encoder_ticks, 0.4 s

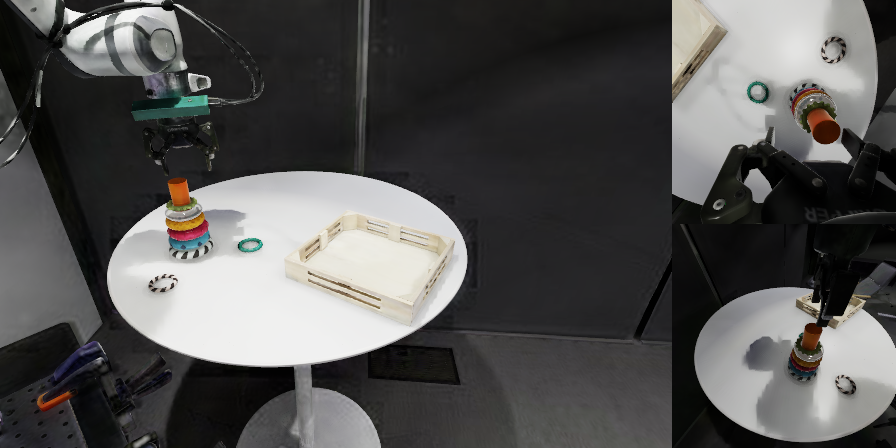R joints 9 17 26 -115 -11 133 -19, 505 330 209, 4 -1 -100, -87 49 -4, 88. Camera 189 -478 520, 61 63 -48, 72 -69 0
2150,2240,2342,735,1928,3556,1829,88

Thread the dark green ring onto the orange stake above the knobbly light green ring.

2087,2251,2336,754,1957,3530,1730,88
